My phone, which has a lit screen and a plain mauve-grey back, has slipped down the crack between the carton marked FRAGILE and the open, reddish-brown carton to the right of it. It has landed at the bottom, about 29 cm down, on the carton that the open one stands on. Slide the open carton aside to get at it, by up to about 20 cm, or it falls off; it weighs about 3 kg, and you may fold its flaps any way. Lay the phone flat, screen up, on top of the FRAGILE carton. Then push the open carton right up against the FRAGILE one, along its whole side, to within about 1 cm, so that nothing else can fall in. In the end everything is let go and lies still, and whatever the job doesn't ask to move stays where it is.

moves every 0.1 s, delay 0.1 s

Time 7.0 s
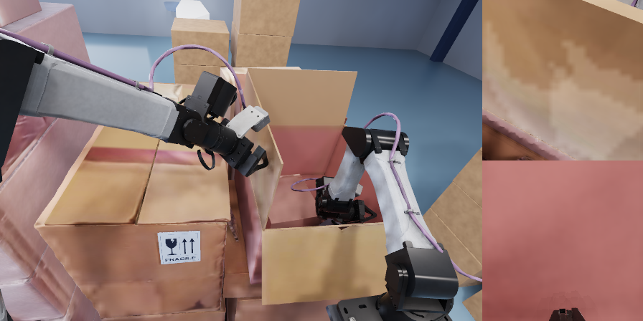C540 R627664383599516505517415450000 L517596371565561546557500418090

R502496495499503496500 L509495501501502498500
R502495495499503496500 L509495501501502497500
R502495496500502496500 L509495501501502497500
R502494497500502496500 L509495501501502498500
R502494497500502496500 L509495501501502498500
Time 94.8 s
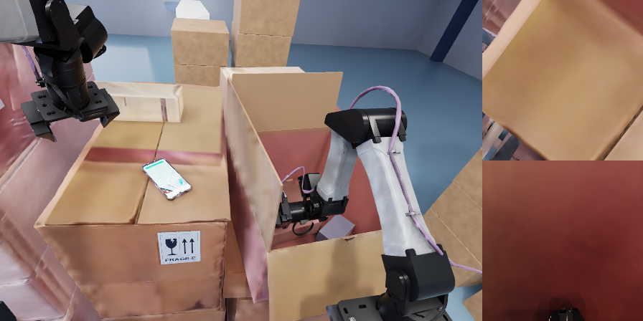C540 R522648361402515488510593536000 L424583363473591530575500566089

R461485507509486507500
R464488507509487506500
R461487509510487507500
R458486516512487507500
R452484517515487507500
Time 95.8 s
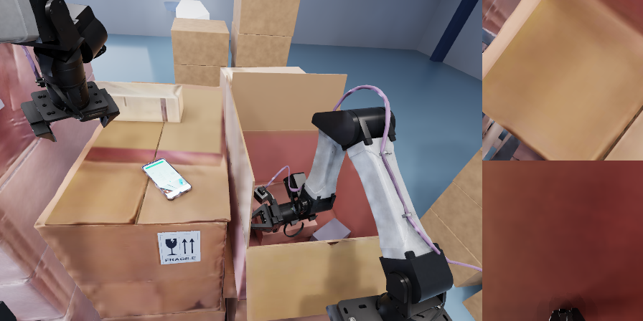C540 R513646357404512473503595532000 L424583363473591530575500566089

R466486536518496506500
R466486544519497506500
R477490534516500504500
R475490535519500503500
R473490535521500504500
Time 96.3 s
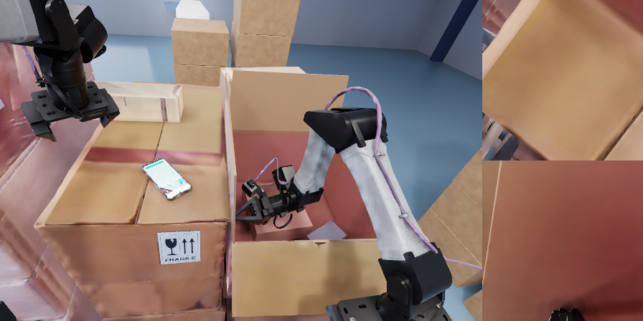C540 R508644359406509468498595531000 L424583363473591530575500566089

R471490536522500504500
R468489537524500504500
R466489538524500504500
R464488539525500504500
R462487540526500504500
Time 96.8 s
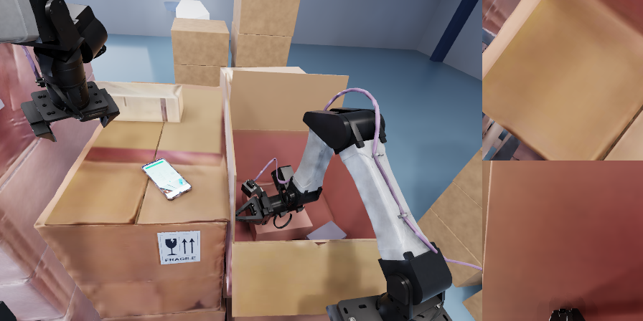C540 R508644359406506466497596527000 L424583363473591530575500566089

R460485541527500503500
R460485541528500503500
R460485541529500503500
R460485541531500504500
R460485541532500504500
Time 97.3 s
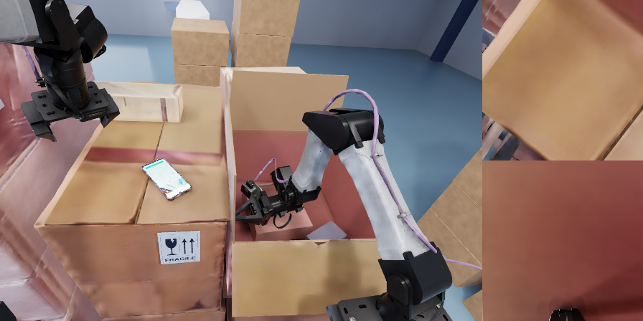C540 R508644359406505466497598522000 L424583363473591530575500566089

R500500500500500500500
hold
R499501501
hold
hold
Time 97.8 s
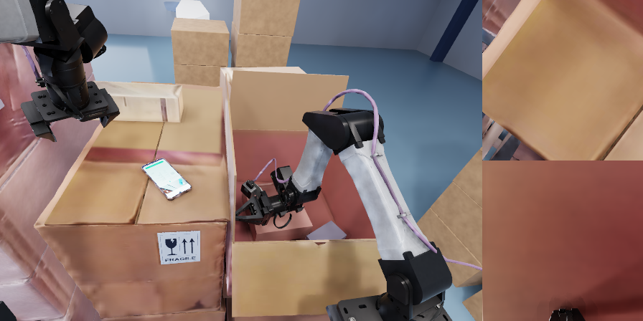C540 R508644359406505466497598522000 L424583363473591530575500566089

R498501501
R498501502
R498501502
R498501502
R498501502
R498501502
R498501503
R511503506505506497500
R524505509510513495500
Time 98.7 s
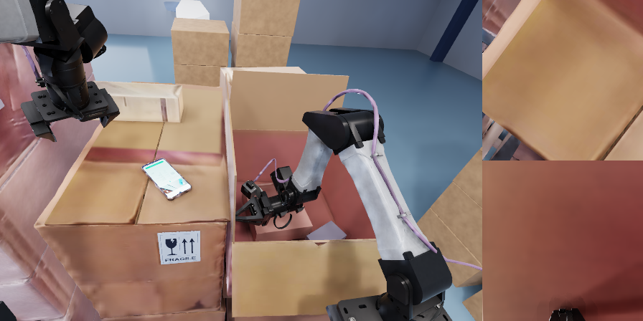C540 R508644358406505465497597522000 L424583363473591530575500566089

R535500513515518493514
R540494524518523491509
R539471534518524488525
R535453533517523486518
R531440529514521484531
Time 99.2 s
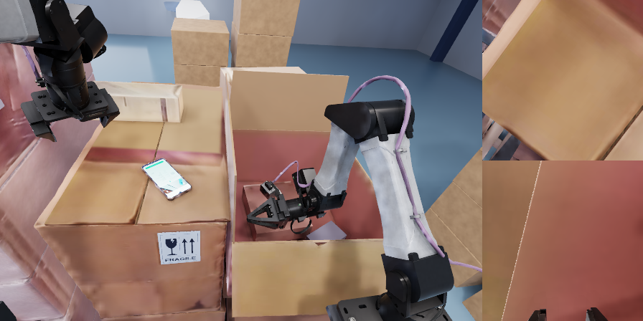C540 R519638356403515482509594532022 L424583363473591530575500566089

R531440525509521483521
R533447519503521482531
R535453515499522481521
R536455512496522481532
R537455511495523481521
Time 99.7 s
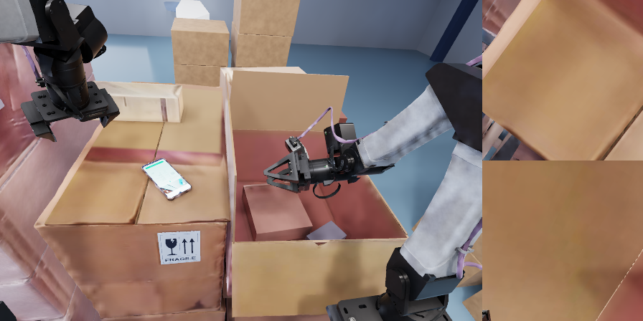C540 R527606362405530506529583547073 L424583363473591530575500566089

R530475512494518485511
R522494513493514489500
R517513511491511492500
R515516511492509494500
R513511513495508495500
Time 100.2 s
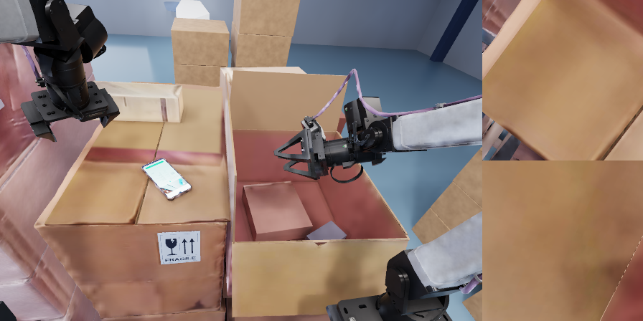C540 R532595362410540516543580542089 L424583363473591530575500566089

R512509514497508496500
R512508515498508496500
R512507516498507497500
R512507516498507497500
R512507516498507497500
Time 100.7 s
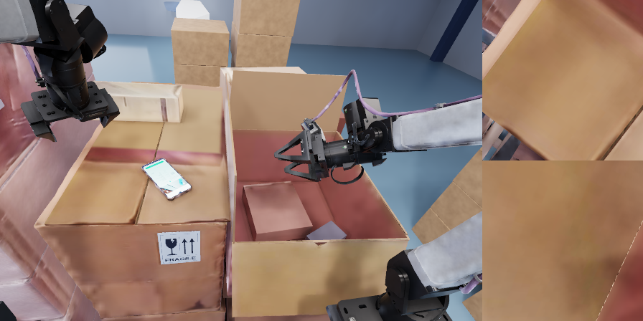C540 R532596361410542515544580540089 L424583363473591530575500566089

R511506516499507497500
R511505516499507497500
R511505516500507497500
R512505516500507497500
R511505516500507497500
R511505516500507497500
R511505516500507497500
R511505516500507497500
R511505516500507497500
R510504515500506498500
R507502512500504499500
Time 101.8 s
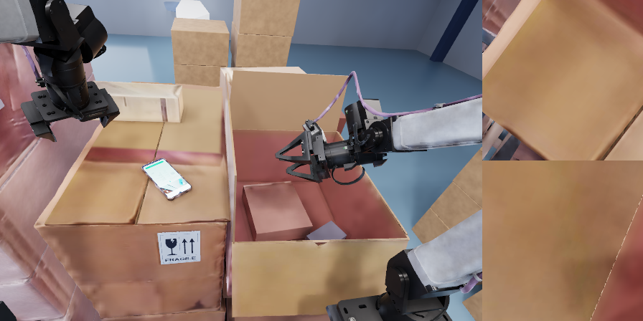C540 R534597363412543518547580537089 L424583363473591530575500566089

R503498508
R501496506
R500495506
R500495506
R501495506
R500495506
R500495506
R500495506
R500496505
R501496505
R501496505
R501497504
